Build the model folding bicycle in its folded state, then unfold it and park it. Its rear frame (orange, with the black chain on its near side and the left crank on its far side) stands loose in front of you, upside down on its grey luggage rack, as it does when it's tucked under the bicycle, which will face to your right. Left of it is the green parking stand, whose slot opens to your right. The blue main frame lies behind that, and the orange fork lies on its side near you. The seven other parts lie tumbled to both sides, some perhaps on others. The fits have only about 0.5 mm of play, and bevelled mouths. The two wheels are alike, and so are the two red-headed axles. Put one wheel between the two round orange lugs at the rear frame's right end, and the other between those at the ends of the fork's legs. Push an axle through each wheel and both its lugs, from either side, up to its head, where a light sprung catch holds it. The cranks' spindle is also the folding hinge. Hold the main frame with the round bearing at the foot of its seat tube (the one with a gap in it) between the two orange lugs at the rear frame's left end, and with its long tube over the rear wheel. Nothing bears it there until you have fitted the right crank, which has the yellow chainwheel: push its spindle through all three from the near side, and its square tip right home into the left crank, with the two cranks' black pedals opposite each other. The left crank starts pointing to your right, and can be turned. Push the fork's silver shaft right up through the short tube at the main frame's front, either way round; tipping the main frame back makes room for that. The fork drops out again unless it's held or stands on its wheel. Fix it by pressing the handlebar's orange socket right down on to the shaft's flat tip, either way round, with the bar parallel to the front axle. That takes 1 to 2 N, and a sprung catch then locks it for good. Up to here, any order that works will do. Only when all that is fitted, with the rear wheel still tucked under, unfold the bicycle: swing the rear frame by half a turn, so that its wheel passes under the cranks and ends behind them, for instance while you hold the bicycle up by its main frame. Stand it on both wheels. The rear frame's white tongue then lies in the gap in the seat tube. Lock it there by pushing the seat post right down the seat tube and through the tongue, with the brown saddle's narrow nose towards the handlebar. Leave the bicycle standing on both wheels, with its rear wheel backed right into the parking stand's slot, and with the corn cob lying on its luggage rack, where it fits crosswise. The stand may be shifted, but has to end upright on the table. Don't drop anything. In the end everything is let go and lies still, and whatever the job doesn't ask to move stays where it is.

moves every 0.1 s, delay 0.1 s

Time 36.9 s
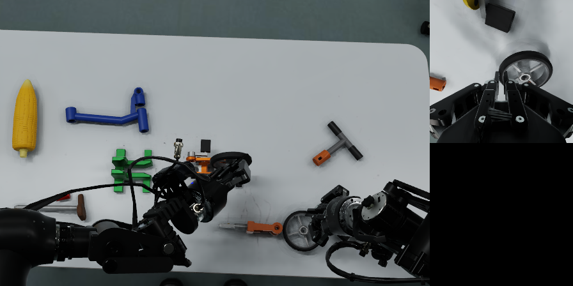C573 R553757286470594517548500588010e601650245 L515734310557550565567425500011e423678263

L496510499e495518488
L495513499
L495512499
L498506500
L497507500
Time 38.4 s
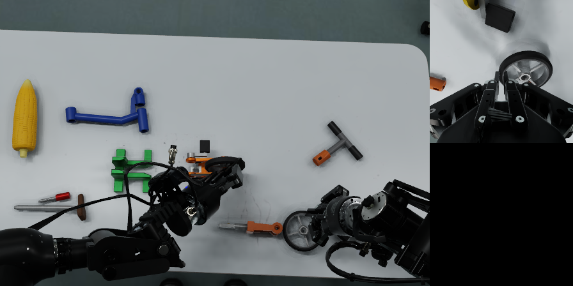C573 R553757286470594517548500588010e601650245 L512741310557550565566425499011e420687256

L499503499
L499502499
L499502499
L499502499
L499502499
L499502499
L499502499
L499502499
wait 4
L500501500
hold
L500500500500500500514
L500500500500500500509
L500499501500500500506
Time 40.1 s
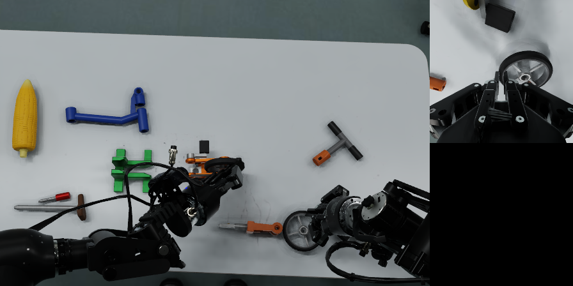C573 R553757286470594517548500588010e601650245 L511742309556551565567426500016e420687256

L502495502
L502495502
L502495502
L494488492
L485481481
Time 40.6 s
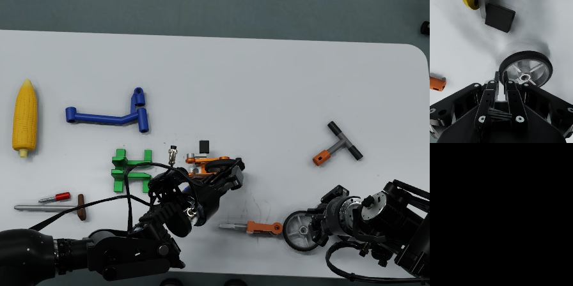C573 R553757286470594517548500588010e601650245 L511742309556551565567426501019e419687256

L487489487e483499494
L494497498e493503495
L498503499
L499502499
hold
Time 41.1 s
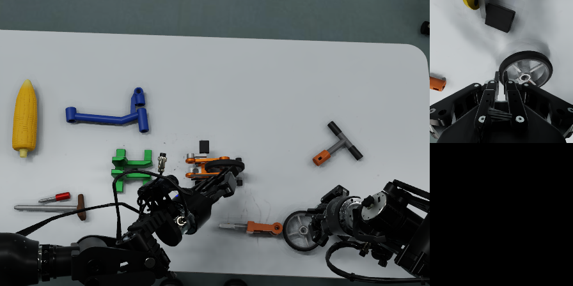C573 R553757286470594517548500588010e601650245 L508738305557550565567425500019e415686255

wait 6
L506504486493500499492
L512508473485501499492
L512505477488502499495
L512504478489501499494
L514507471485501499495
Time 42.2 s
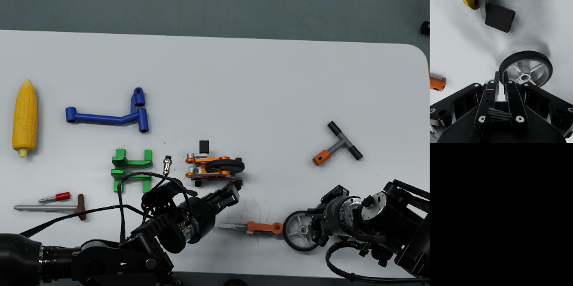C573 R553757286470594517548500588010e601650245 L510741297557561556567427512010e415687255

L514504477489502498500
L512504479489501499494
L512507475486500500494e511492511
L513505477489500500500e512489513
L511503488494501500500
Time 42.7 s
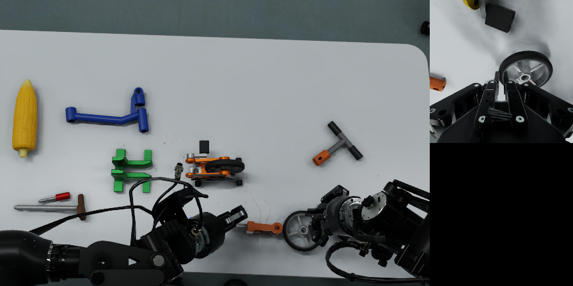C573 R553757286470594517548500588010e601650245 L515745284557573539567432530000e419686256

L510506489494501500500
L507508491495500500500
L507507491496500500500e508493508
L505506493496500500500e508489510
L505500500
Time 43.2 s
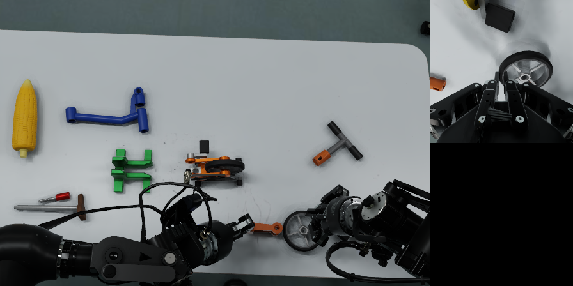C573 R553757286470594517548500588010e601650245 L518749278556577532567436537000e423685259

L503502501
L503505500
L502507499e504496504
L502507499e505495505
L501504500
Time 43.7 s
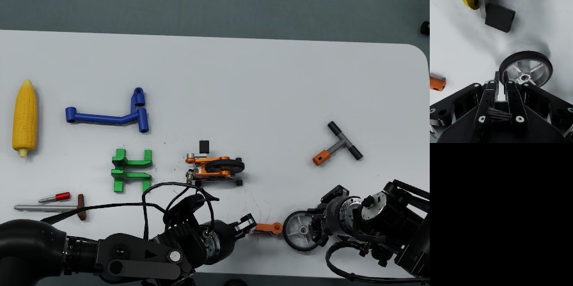C573 R553757286470594517548500588010e601650245 L519751279557576532567435536000e425683260

L499503499
L498503498
L498503498
L498503498
L498503498
L498503498
L498503498
L498503498
L498503498
L498503498
L498503498
L498503498
R500500501501498500491 L498503498
R500500501502497501491 L498503498
R496500501 L498503498
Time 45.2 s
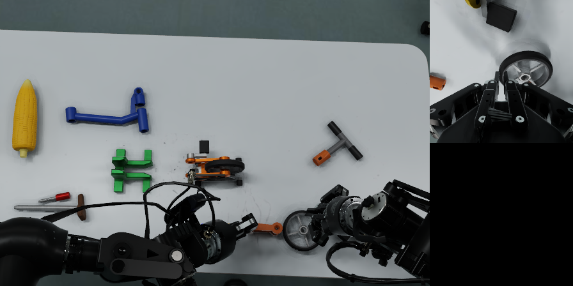C573 R553757286469594517546499589010e600650245 L519751279557576532567435536000e425682261

R493500500 L498503498
R484500500 L498503498
R478500499 L498503498
R478500499 L498503498
R486500499 L498503498
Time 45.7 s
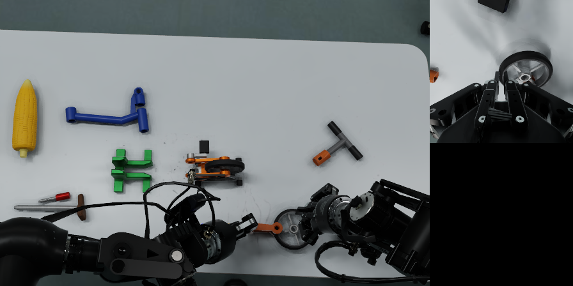C573 R547757287469594518546498589010e599652247 L519751279557576532567435536000e425682261

R489500499 L498503498
R490501500 L498503498
R489501499 L498503498
R494500499 L498503498
R494500499e494496506 L498503498
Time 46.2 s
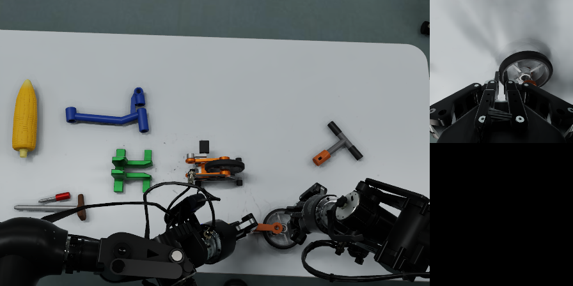C573 R542757287469594518546498589010e596653250 L519751279557576532567435536000e425682261

R493500500e493495508 L498503498
R491499501 L498503498
R491500500 L498503498
R494500500 L498503498
R498500500 L498503498
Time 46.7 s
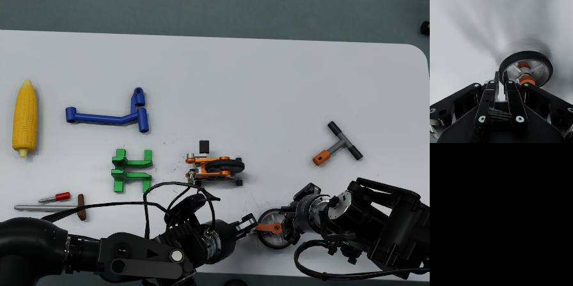C573 R539757287469594517546499589010e594652252 L519751279557576532567435536000e425682261

L498503498
L498503498
L498503498
L498503498
L498503498
L498503498
L498503498
L498503498
L498503498
L498503498
L498503498
L498503498
R500500500500500500514 L498503498
R500500500500500500509 L498503498
R504482497500500500506 L497492497
R509464495 L495480497
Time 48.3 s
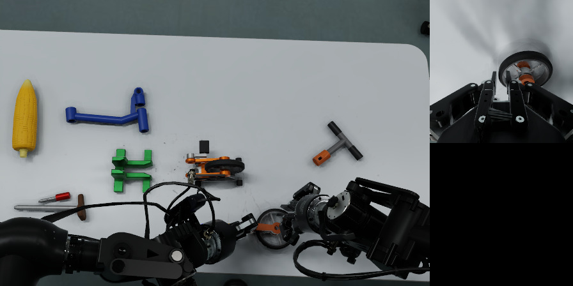C573 R539756287469594517546499589019e594652252 L519751278557576531567435536000e425682261

R507472499 L498482501
R503490502e501489498 L500492502e500491505
Re497495502 Le501494504
L502497502
R498499500 L502497501
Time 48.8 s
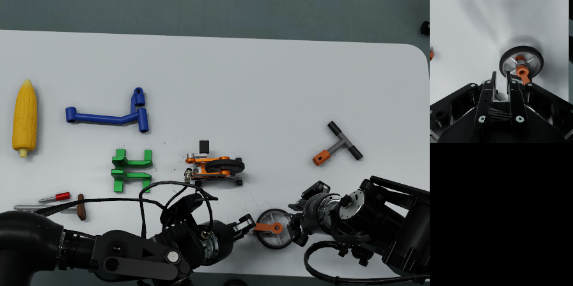C573 R541748286469593517546499589019e597645249 L518747278556577531568436537000e424679263

L501498501
L501498501
hold
hold
hold
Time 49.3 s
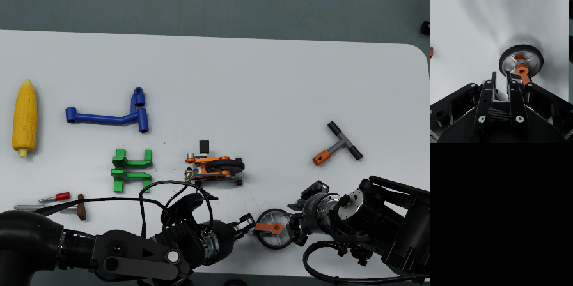C573 R541748286469593517546499589019e597645249 L518746278556577531567436536000e424677263

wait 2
L485498502498501503516
L471495504497502507516
L463493509498502509512
L463493509498503508519e482464507
L461495509498502507517e482462506
L462494513500502507511
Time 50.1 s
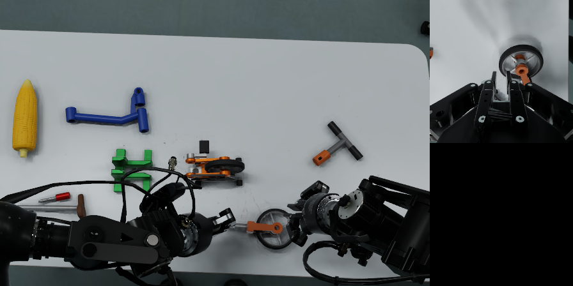C573 R541748286469593517546499589019e597645249 L504744279548584524576446536025e417667265

L462496511499502506518
L461499508498501506517
L460500508498501506510e487469497
L461500508498501506500e490466498
L463495513500502506500
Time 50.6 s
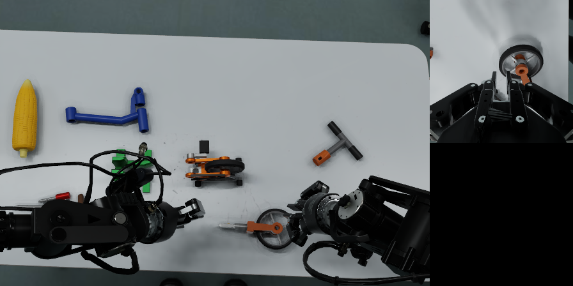C573 R541748286469593517546499589019e597645249 L485744282540590518583456535047e408654264

L463497510499501505500
L461501509498501506517
L460502509498501506517e493478494
L461501510499501505511e496477495
L463498512500502505518
